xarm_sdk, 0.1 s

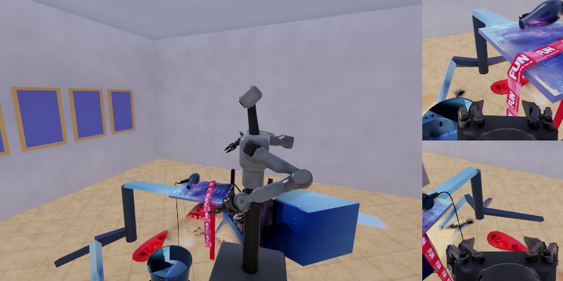R 297 -464 191, 77 29 -57, 35 -94 1, 89. L 232 298 -16, 75 -41 -52, -48 -88 -1, 70. Camera -98 1584 738, 25 -95 -21, -97 -26 0
right.set_servo_cartesian([296.9, -464.1, 191.2, 179.3, -54.9, 21.3])
right.set_gripper_position(850)
left.set_servo_cartesian([231.6, 297.8, -16.1, -179.1, -58.7, -29.7])
left.set_gripper_position(668)

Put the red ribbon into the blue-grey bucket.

left.set_servo_cartesian([223.8, 278.5, -44.6, -179.9, -57.9, -28.9])
left.set_gripper_position(658)
